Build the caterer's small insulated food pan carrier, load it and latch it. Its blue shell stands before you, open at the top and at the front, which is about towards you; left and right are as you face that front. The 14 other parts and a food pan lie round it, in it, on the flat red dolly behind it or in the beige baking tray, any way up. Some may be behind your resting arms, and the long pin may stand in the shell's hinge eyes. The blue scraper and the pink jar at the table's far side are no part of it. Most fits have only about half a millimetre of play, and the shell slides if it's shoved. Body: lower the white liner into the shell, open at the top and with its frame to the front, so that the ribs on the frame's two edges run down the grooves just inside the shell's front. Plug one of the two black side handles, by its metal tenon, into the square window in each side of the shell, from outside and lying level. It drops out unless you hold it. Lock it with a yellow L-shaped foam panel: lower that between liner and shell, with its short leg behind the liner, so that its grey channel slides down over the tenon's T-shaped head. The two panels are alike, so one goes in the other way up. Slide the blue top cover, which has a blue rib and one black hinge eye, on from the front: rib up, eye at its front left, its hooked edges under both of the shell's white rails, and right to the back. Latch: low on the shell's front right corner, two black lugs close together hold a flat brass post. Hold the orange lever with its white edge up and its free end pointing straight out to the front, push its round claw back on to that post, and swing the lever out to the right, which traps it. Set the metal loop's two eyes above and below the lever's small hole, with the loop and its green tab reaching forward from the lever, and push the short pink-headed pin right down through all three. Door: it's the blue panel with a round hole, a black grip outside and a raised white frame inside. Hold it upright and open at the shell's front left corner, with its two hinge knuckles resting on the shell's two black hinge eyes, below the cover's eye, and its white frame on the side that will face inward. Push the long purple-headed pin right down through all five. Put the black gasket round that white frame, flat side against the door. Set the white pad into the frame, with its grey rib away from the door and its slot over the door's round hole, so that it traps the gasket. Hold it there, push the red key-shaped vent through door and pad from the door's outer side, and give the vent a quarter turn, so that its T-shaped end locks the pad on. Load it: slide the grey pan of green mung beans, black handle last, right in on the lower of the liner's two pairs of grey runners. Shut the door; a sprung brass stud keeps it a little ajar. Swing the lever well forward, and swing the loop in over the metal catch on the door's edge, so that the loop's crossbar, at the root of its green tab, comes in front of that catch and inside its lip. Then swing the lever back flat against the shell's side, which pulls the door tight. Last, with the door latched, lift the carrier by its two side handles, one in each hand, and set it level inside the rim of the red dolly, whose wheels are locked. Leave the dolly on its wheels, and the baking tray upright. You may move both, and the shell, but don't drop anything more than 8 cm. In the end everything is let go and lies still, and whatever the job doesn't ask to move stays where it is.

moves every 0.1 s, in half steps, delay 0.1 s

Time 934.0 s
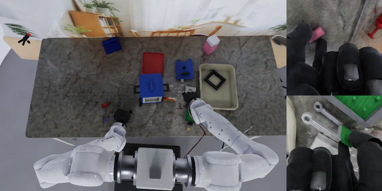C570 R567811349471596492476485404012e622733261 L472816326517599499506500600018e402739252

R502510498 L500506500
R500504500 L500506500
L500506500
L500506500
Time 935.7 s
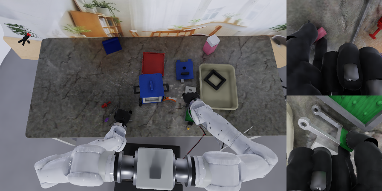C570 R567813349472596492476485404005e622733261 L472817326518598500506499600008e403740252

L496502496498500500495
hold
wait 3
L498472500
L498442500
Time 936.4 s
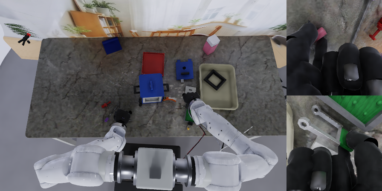C570 R567813349472596492476485404005e622733261 L471816325517598498506501600008e402739252

L520438507
L539452510504502500495
L563476513502504498495
L575492514502506498495
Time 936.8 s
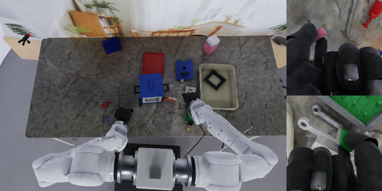C570 R567813349472596492476485404005e622733261 L476807326517599498507501600008e402739253

L571500513
L569502513
L573502514500504498495
L571500515
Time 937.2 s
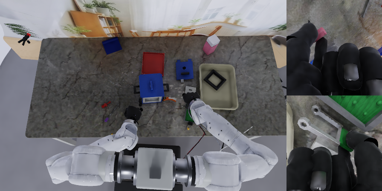C570 R567813349472596492476485404005e622733261 L490807328517599498509501600008e412748256

L569498515502504500495
L573500514
L571500515502504500495e561530511
L571500513e563526509
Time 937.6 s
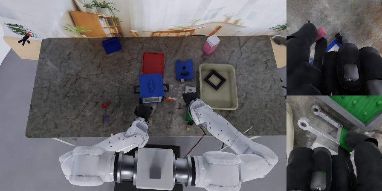C570 R567813349472596492476485404005e622733261 L504808330517599498512500599008e423755260

L573502512500504498495
L569500513
L567500515502504500495
L571500515
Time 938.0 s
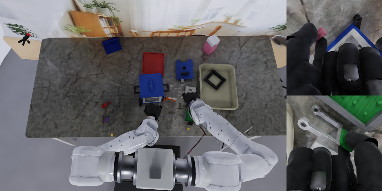C570 R567813349472596492476485404005e622733261 L517809332517598497514501599008e435759262

L567500513502504500495
L543498510
L532498508
L532498508
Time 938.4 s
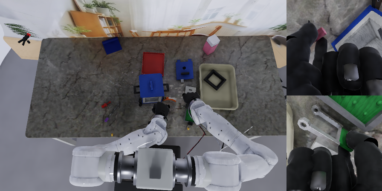C570 R567813349472596492476485404005e622733261 L528809333517598497516500599008e445761265

L534496508502502500495
L528496509
L522496507
L518498507
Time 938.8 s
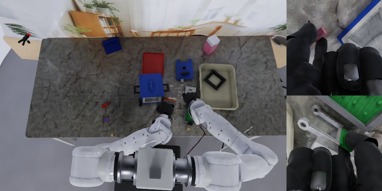C570 R567813349472596492476485404005e622733261 L533810334517598497517500599008e450761267

L516498507500502500495
L518496507
L518496505
L516496505
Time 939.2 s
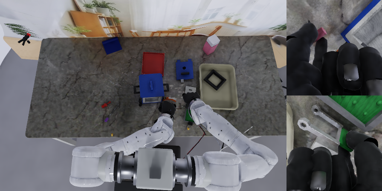C570 R567813349472596492476485404005e622733261 L536810335517598496518501598008e452761268

L508496506
L504496504
L502496504
L502496504
L502496504
L502496504
L502496502
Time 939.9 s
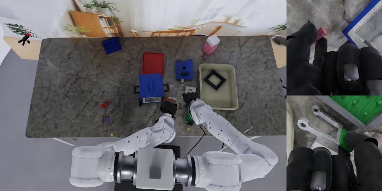C570 R567813349472596492476485404005e622733261 L538810335517598496518501598008e454761268

hold
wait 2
L502510502500502500495
L502518502
L500522498498502500495
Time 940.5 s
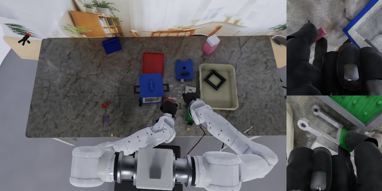C570 R567813349472596492476485404005e622733261 L538810336517598497519500598008e454761268

L500514498
L498514498
L498516498500502500495
L498518498
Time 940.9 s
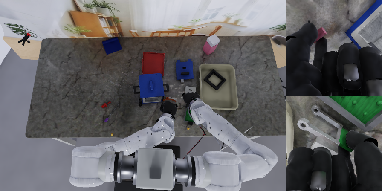C570 R567813349472596492476485404004e622733261 L539813336518598497520500598008e454761268

L498520496498502502495
L498518496
L500510496
L500504498
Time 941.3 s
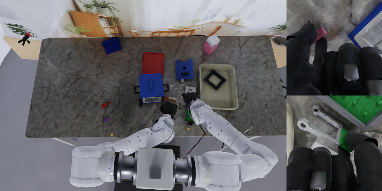C570 R567813349472596492476485404004e622733261 L538816336517599497521500598008e454761268

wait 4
L500500498500500500515
L500500498500500500515
L500500498500500500508
hold
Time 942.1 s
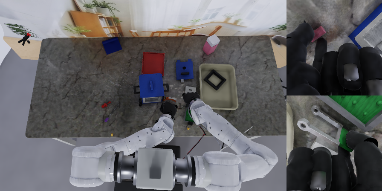C570 R567813349472596492476485404004e622733261 L538816336517599496521500598016e454761268

hold
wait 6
R490470500 L498478502
R480440501 L498456502
R466434500504490500499 L502442504
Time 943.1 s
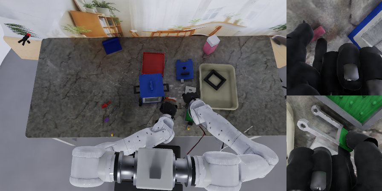C570 R566810348472596491475484404004e622733261 L538814335516599495521501598017e453761268

R460448492504480500499 L502440506
R459470482500476500499 L479444513504502498500
R461484482500474500499 L457448522506502498500
R463490482500474500499 L443452525
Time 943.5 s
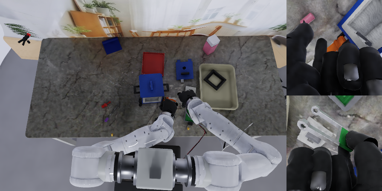C570 R558801346473596488489485402004e624730262 L535803336517598497522500598017e450761270

R463490482500474500499 L447450525506502498500
R461488482500474500499 L447450525508502498500
R461488482500474500499 L445452525506502500500
R461488480500476500499 L445450525506502500500
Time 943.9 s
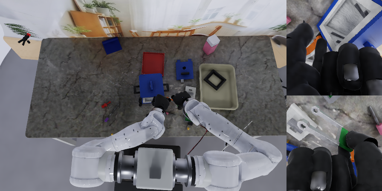C570 R550799342476596483508485401004e624729264 L524793340518598500523496597017e439759270

R461490480500476500499 L445448525506502498500
R461490480500474500499 L445450525506502498500
R461490480500474500499 L445448527508502498500
R461488482500474500499 L445448525508502500500
